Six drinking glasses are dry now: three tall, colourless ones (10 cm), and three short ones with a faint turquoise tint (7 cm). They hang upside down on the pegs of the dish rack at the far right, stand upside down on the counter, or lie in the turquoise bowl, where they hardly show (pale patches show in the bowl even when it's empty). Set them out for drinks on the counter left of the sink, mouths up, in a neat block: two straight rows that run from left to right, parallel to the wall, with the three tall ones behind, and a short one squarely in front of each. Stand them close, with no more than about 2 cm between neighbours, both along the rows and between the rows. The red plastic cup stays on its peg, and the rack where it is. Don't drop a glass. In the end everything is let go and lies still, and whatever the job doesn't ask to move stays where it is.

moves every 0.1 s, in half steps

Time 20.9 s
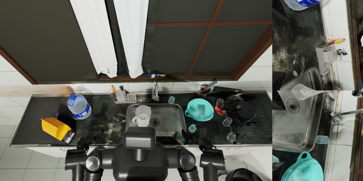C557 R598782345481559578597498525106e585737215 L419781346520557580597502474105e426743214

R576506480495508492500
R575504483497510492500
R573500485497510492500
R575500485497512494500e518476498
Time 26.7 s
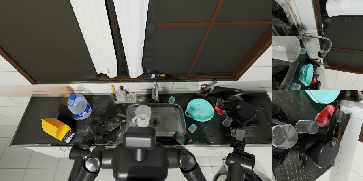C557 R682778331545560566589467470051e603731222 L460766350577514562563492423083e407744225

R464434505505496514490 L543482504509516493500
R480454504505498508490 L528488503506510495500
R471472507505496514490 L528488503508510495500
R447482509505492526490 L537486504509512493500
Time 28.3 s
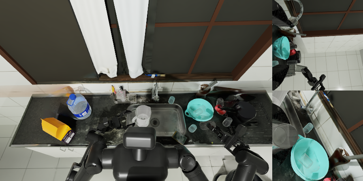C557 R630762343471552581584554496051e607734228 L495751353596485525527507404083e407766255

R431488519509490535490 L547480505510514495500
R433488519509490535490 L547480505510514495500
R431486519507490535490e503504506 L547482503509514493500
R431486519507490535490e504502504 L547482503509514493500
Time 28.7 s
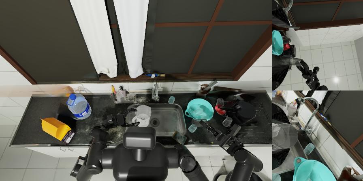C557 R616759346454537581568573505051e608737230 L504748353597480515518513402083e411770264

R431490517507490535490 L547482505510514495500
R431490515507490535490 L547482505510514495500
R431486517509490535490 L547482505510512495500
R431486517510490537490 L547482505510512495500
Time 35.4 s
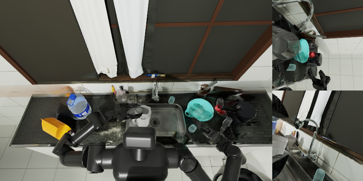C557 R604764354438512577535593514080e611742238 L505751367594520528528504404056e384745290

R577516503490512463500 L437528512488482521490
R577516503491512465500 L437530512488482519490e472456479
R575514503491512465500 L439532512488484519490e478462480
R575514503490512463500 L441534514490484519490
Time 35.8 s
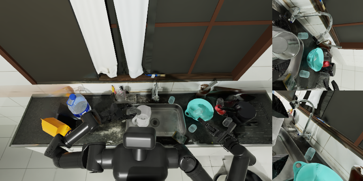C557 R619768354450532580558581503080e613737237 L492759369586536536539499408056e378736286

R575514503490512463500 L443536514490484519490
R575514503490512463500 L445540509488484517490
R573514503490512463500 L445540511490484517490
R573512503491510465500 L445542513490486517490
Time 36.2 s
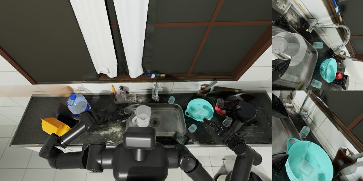C557 R633771355467549581577563493080e615734237 L481767371576550542549497413056e375729285

R573512503491510465500 L445544513490486517490
R573512503490512463500 L445544513490486517490
R571512503490512463500 L447546511490486517490
R571512503490512463500 L449546513490486517490
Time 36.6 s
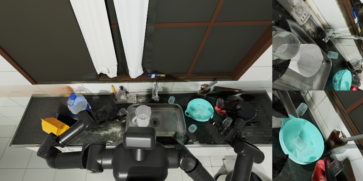C557 R648774355489560579589541481080e616732237 L469778374565562544558497419056e374726285

R571512503491512465500 L451548513489486515490e504514504
R569512503491512465500 L453548515491486515490
R569514503489512465500 L453548513491488515490
R567516504489510465500 L455548512491488513490
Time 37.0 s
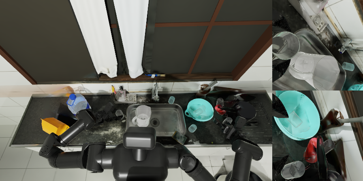C557 R663777356513566574594515471080e617732238 L460788375553572544566498424056e375729286

R565514504491510467500 L459548514493488513490
R557514503491510471500 L467544511495490511490
R540510502492506479500 L479532508497494506490
R533506505494504482500 L484528506498496504490
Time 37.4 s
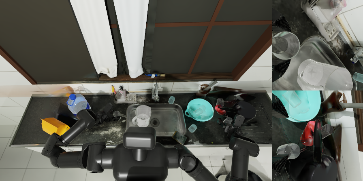C557 R674779356529566569593495465080e618731240 L453797377546577544570499429056e376732287

R532506503496506482500 L488524505498498504490
R528508501497506486500 L492522503
R520506502497504490500 L496518502498498502490
R518502502497502490500 L496514502e506516499
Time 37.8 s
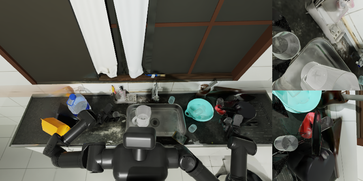C557 R679780356538564567591486462080e619731241 L452802377544579543571500429056e377734287

R514502501497502494500 L498506502
R512502501498502496500 L498504504
R512504501497502494500 L498506504
R514504501497502494500 L500508502
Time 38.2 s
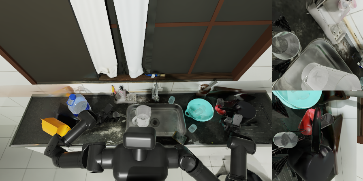C557 R681781356541564565590482461080e619731241 L451803378543579543571500430056e378736287

R512502501499502494500 L502510500
R514500501499502494500 L502510502
R510502501 L502506502
R508500499
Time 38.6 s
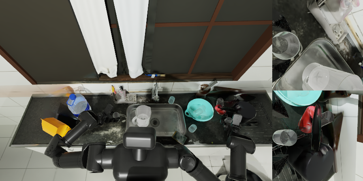C557 R682781356543563564590480461080e620731242 L451805377543579543571500430056e378737286

R506500499
R504500500
R504500500
R504500500
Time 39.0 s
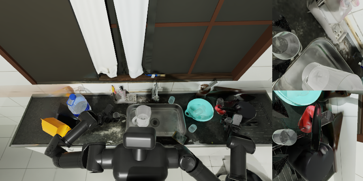C557 R682781356543563564590480460080e620731242 L451805377544579543571499430056e378737286

hold
hold
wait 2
R504506502 L500506498
R507512505 L500512498
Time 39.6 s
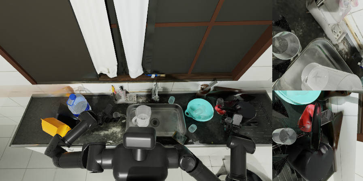C557 R683781357543563564589479460080e620731243 L451805378544579544571500430056e378737286

R511528511 L498524496
R516540519 L497532494496500500490
R520552520 L501534494
R520556522 L502530496
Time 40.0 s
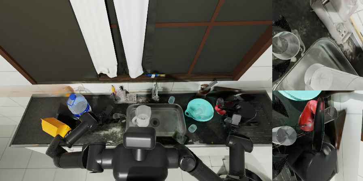C557 R687789360543563564589479460080e622732246 L451811377543579543571500430056e379738286

R518548518 L502518498
R514540517 L502512496
R509526513 L504504498500500498514
R505516508 L504502498500500498510
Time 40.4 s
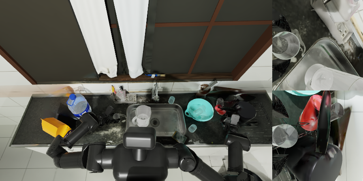C557 R690797363543563564589479460080e623734251 L451812377544579543571499430059e379739286

R502506504502500502460 L502482498498500500509
R500502504502500502460 L500464498
R500500502500500500460 L504438504504502498500
R498500500500500500460 L508428501504504498500
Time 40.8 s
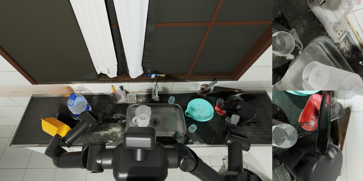C557 R690797363543563565590480460051e623734251 L452804376545579542570498429065e378736286

R498500500500500500460 L508444499e496490500
R498492500500500500460 L520446500506506495500e498494496
R496484500500500500460 L536440495509510489500
R496482502 L529456491505508491500
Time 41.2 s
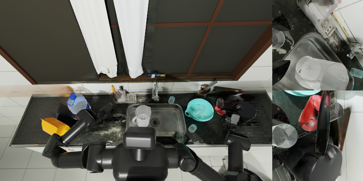C557 R690796363543563564590480460051e623734251 L457793376550575543567498426065e377734286

R496460500 L533460489505510491500
R494438499 L549452487509516487500
R492408503 L559444484511518485518
R490396501502500502490 L557448482511518485518
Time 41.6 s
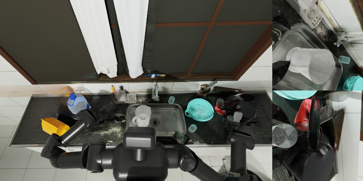C557 R688784362542565564590481460051e623731249 L467783373561567541558496419073e376732286

R478406502505498508490 L559448484510520483514
R468420503507496513490 L557452484511518485506e506516497
R452452501510492523490 L559454484511518485500e510524501
R443470497513492529490 L561452484510518483500
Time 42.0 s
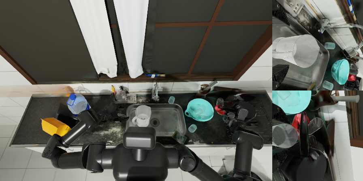C557 R679772363530566569593495464051e624729248 L478773370574557537547497412083e377734286

R465488493508496519490 L537470490507512489500
R462486498508494519490 L539472488507512489500
R441488498511490529490 L551464487509516487500
R462490498508496521490 L539474488505512489500
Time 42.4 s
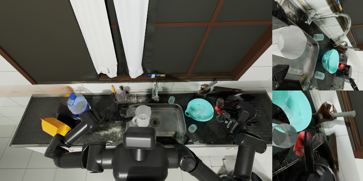C557 R669770362515566574594513469051e622731246 L487766368581549532538498407083e379738287

R465490495508496521490e492518499 L535476491505510489500
R443488497511492531490 L545472488509514487500
R433488496514492537490 L551468485509516487500
R433488496514492537490 L547472485507514487500
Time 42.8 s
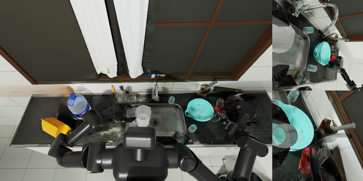C557 R657769361496562578590536476051e620734245 L495760366588540527529501404083e381742289

R433490496514492537490 L543474490507512487500
R433490496514492537490 L541478490507512489500
R431492495512490537490 L541478490507514489500
R431492495512490537490 L543478488507514487500e529536513
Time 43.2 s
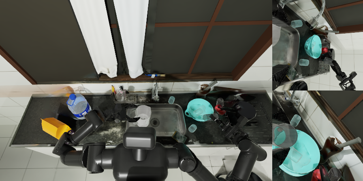C557 R642767361475551582579560486051e618737244 L504755364593532520520504402083e385747292

R431490497512492539490 L543480490507512487500e531536513
R431492495512492539490 L545480488507512487500
R429492495512492537490 L543480488507514489500
R429494495512492537490 L543482488507514487500
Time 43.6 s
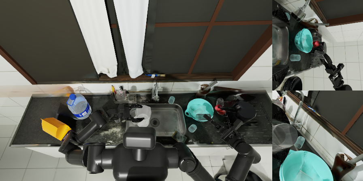C557 R628765360459535584561580496051e614742243 L512751361597523513511508401083e391753295

R429492495512490539490e485512489 L543482490507514487500
R429492495512490539490e485512489 L545486488505514487500
R429496495512492537490 L545484488507514487500
R429496493512492539490 L545486488507514489500
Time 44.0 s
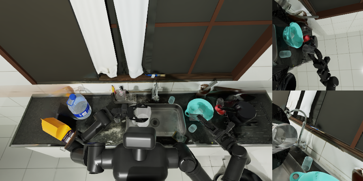C557 R613764359446515583537593507051e610746241 L521748359599514504502513401083e398758299

R427490495512490539490 L547486487507514489500
R427490497512490539490 L547486487507514487500e546530516
R427490497512492539490 L547490487507514487500e550530513
R427490495512492539490e472526497 L545490488507514487500
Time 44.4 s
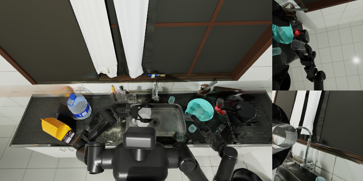C557 R599762358440493580510598517051e605752242 L530745356600505495494519402083e406763302

R427488495514490537490e472526499 L545490488507514487500
R425490495512490537490 L547492487507514487500
R425490495512492539490 L547496487507514487500
R425486495514492539490 L547496487507514489500
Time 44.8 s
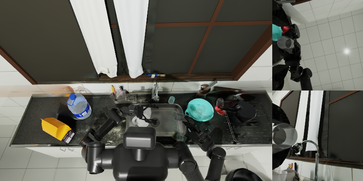C557 R585761357440471575483596525051e598758242 L539743354599497485486525404083e415767306

R429488495514490537490 L543504492505510491500
R439488496511492531490 L538508494503506494500
R456492498508494523490 L528510495502504498500
R464492498508496519490e486508503 L522510496
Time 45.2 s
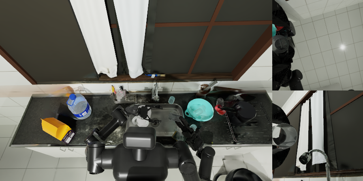C557 R574759356444454569464588530051e590764244 L546744353598494481483528405083e422769308

R470492499506496518490e494504501 L518510498
R470496497503496514490 L516510498
R478494496505498512490 L514508499
R484494498505498510490 L512506499
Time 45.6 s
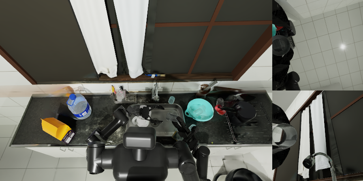C557 R569759355447447567456584531051e588765244 L549745353598494481483528406083e424769308

R490494501503498508490e508496499 L508504499
R492496501503498506490e512494499 L508504499
R488498497501498506490 L508504499
R488498497501498506490 L508504499
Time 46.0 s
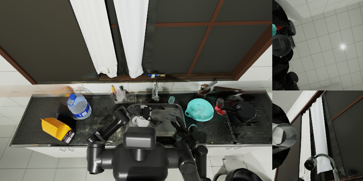C557 R566758356449445565452582532051e589765244 L550746353598494481483528406083e425770308

R490496497503500506490 L506504499
R492494499503500506490 L508504499
R494496501e508496499 L506504499
R498494500e512494501
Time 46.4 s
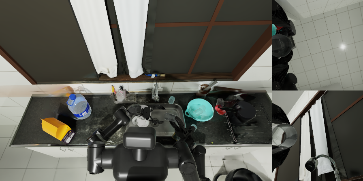C557 R565758356450443565450580533051e588765244 L551747353598494481483528406083e426770309

R498496498
hold
hold
hold
hold
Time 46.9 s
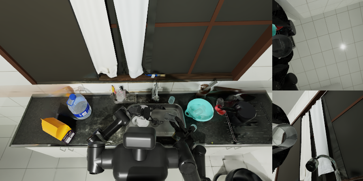C557 R565758355450442565450580532051e589765244 L551747353598494481483528406083e426770309

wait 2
L504502500
L508506499
L518516500498502502500
L526522499
L528522499498502502500
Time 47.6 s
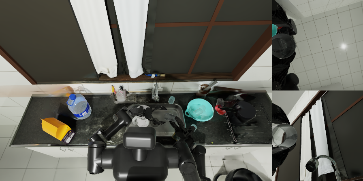C557 R565758355450442565449580532051e589764244 L555750352598495480482527405083e429770309

Re514492499 L526520499498502502500
Re516492498 L516512500498502502460e502492518
L508506499500500502460e492490517
L500504500502500502460
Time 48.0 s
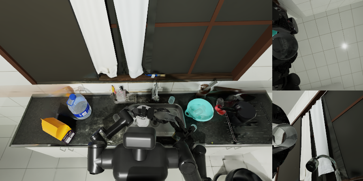C557 R565758355450442565450580532051e591764244 L558752353598496480481526405056e430769311

L500502498500500500460
L498502500500500500460
L498502500500500500460
R502502498500500500530 L498500500500500500460
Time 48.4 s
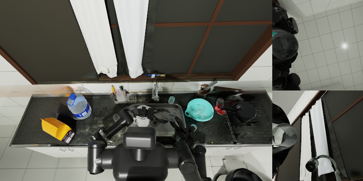C557 R565758355450442565449580533051e591764244 L558752352598496479481526405052e430769312

R504504496500500500530 L496498500
R511514487500500500527 L488494501
R516524478500500500512 L482486500
R528534475498500496500 L466482503498498502490e464488503
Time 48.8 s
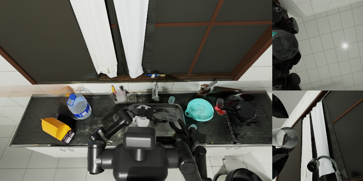C557 R567760352450441564449579533079e592763244 L555752352598496480481526405052e427768311

R534538475497500494500 L456484506497496506490e454486498
R540532496495498488500 L445490511497490512490
R538526516492496485500 L437490512495486513490
R538512540492494479500 L429496513495486515490
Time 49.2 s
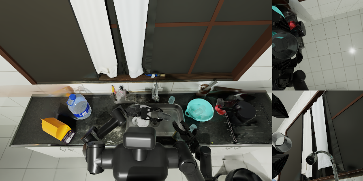C557 R574765352444448565454584529079e598760246 L544751354599505487486520403052e415765309

R537508555490492477500 L429498513494486517490
R542502562492492475500 L429500515494484517490
R542504562491494473500 L431500513493484515490
R542502560493496471500 L429500513493484515490e451480469
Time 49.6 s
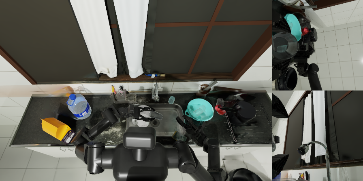C557 R581767363433463564469593521079e610756257 L530753357599516497495513401052e403759305

R544502558493496471500 L429500515495484515490e455478468
R546502558491498471500 L429500515495484513490
R546504560491498471500 L429504515493484513490
R546506556493498469500 L429506517493484513490
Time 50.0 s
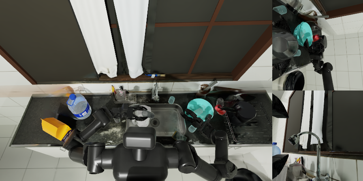C557 R590767375426482564488598514079e619749267 L516754360596526507505508400052e393754299

R548506556493500467500 L429506517495484513490
R549506553491502467500 L429506517493484513490
R551506553491502467500 L431508515493484513490
R553504551491502467500 L431510517495484513490
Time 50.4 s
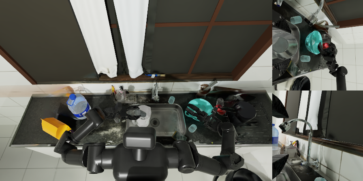C557 R599769385424504565512599508079e625740277 L502756364592535516515504401052e385746294

R553506551491504465500 L429512515493484513490e473470468
R555506549492506463500 L429512517493484513490e475472468
R557506549492506463500 L431512517493486511490
R559506545490506463500 L431516515493486511490
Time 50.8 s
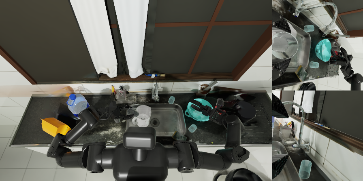C557 R610771394430527566537593501079e629731284 L488759366587544523525501403052e380739288

R561504544490508461500 L429518517493484513490
R562504540490508461500 L429520517493484513490
R562504538492508463500 L429520517493484513490
R562504534492510463500 L431524515491486513490
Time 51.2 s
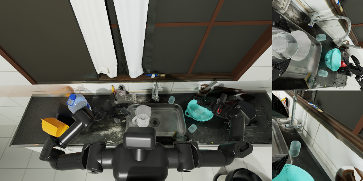C557 R622773401444549567560579491079e631724290 L474764370580553529536498407052e375731283

R559504532490510463500 L431524515493486513490
R559502528490508463500 L431524515493486513490e494490480
R561500526490510463500 L431526515491486513490e498496482
R560500522490510463500 L433526515493486513490
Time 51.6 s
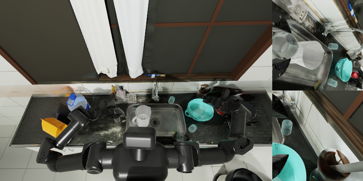C557 R634775406465567565578559481079e631721294 L460770372571562533545497411052e374728280

R556502521491510465500 L435526514493486513490
R556502519491510465500 L435530512493486513490
R554504515489508465500 L435530514493486513490
R555504511489508465500 L435532510493486515490
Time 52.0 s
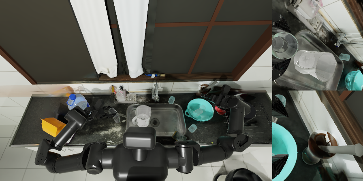C557 R646777409489579560589535471079e630720299 L447776375562570536553497415052e373727278

R555504511489510465500 L435532512493486515490
R557506505489510465500 L439534512495488515490
R553506503489508467500 L441538512495488515490
R558508496487508465500 L454546506495490511490
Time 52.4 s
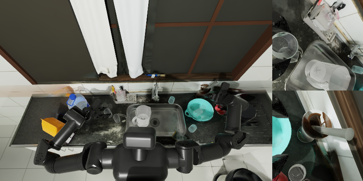C557 R659779409514584552592508462079e628720303 L435783377551577539561500420052e373725278

R558510492487508465500 L466554503495494509490
R555510489489506467500 L484562500
R549510487489506471500 L492556501
R535508489492504479500 L498544500
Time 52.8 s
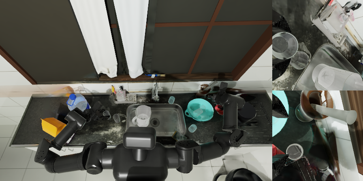C557 R669781406535583544590485458079e627721305 L432795377548579538562500421052e373726278

R527506491494502484500 L500534502
R529504489494504484500 L500528502
R527506487495504486500 L500524502
R519506492495502488500 L500520502
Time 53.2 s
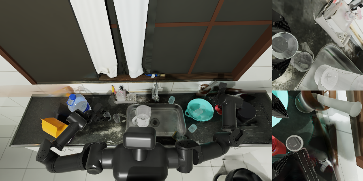C557 R675781404543581540587475457079e627722305 L432801377548579538562500421052e374728278

R515506492495502490500 L500516502
R510502497497500494500 L500510502
R510500497499500494500 L500506504
R510500497 L500506504
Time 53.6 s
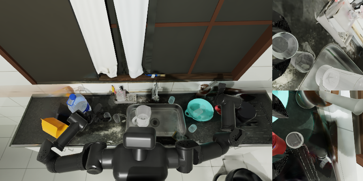C557 R676782403547579539586470458079e627722305 L432803377548579538562500421052e374729278

R513502493497502494500 L500508504
R514500495497502494500 L502508502
R512500495497502494500 L502508502
R508500497 L500504504
